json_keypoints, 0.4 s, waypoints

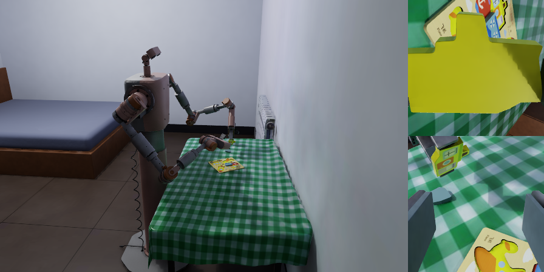R 468 74 139, 44 82 -37, 84 -52 -16, 45. L 497 211 109, 1 -79 -61, 0 -61 79, 63. Camera 513 -1776 863, -10 93 -34, 99 10 0
{"right": {"points": [415.4, -24.6, 183.3, 440.3, 90.7, 143.9, 495.1, 56.8, 133.2]}, "left": {"points": [496.0, 305.8, 182.0, 497.1, 185.5, 141.7, 497.2, 235.7, 76.2]}}

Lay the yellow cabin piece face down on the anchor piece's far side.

{"right": {"points": [410.1, -9.5, 173.1, 451.0, 81.1, 98.4, 494.2, 32.5, 91.7]}, "left": {"points": [519.0, 294.9, 179.4, 520.0, 208.7, 87.4, 520.5, 278.6, 54.4]}}
